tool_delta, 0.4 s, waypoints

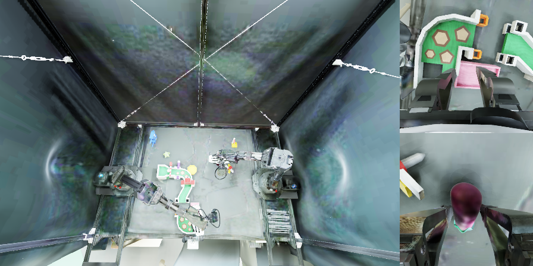R 162 1200 378, 0 100 8, -100 0 1, 32. L -13 1148 20, -22 96 16, -19 -20 96, 31. Camera 1226, 2 90 45, 100 -2 0

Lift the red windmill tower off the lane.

R500500500500500500468 L498541509467489456501
